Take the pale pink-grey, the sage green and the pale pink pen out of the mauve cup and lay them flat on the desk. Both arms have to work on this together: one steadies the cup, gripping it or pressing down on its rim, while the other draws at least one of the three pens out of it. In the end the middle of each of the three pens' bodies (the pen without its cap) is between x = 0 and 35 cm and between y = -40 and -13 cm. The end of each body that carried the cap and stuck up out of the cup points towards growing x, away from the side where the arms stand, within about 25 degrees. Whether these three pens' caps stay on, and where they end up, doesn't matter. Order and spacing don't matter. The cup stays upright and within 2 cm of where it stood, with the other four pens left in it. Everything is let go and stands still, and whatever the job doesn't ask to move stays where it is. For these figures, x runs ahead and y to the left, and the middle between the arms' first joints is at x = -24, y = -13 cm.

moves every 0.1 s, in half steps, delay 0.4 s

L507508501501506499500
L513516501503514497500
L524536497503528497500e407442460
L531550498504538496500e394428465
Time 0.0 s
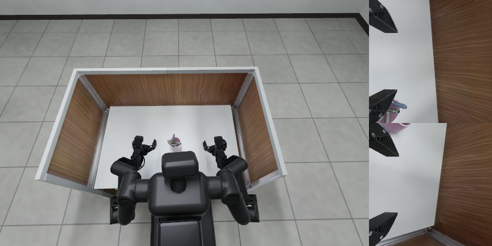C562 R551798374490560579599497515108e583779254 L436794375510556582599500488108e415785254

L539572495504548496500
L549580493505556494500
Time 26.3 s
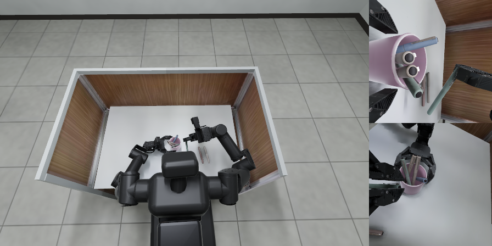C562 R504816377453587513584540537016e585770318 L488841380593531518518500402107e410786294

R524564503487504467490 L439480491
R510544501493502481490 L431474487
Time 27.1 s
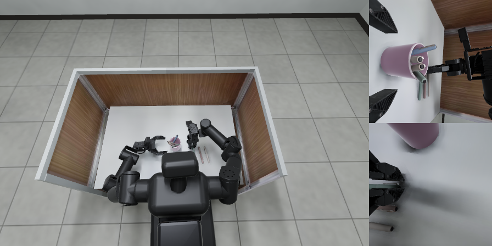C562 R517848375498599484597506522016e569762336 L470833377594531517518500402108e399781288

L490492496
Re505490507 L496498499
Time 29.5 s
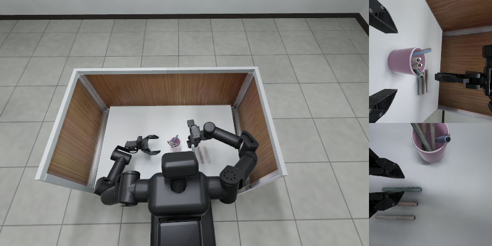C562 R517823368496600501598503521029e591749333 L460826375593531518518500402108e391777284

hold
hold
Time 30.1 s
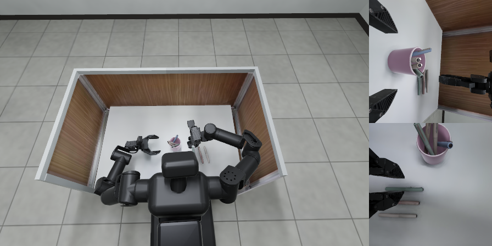C562 R518819367496600505598503521029e594745333 L460826375593531518518500402108e391777284

hold
hold
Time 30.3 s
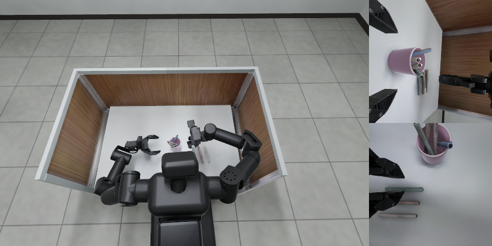C562 R517819367496600505598503521029e594745333 L460826375593531518518500402108e391777284

hold
hold
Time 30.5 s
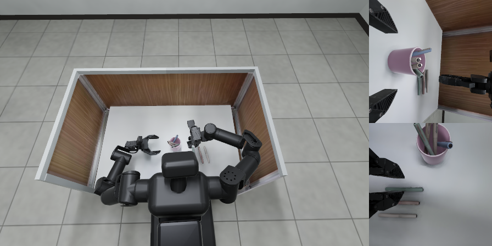C562 R517819367496600505598503521029e594745333 L460826375593531518518500402108e391777284

hold
hold
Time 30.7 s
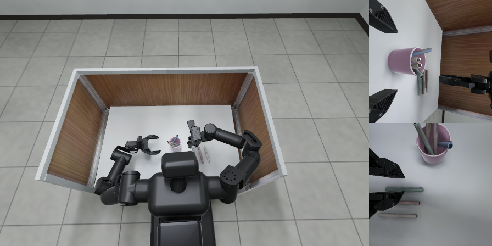C562 R517819367496600505598503521029e594745333 L460826375593531518518500402108e391777284

hold
hold
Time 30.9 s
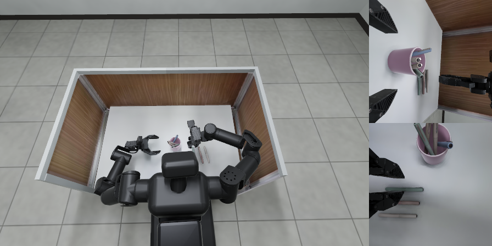C562 R518819367496600505598503521029e594745333 L460826375593531518518500402108e391777284

hold
hold
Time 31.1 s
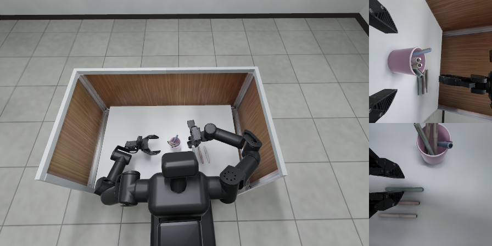C562 R518819367496600505598503521029e594745333 L460826375593531518518500402108e391777284

done
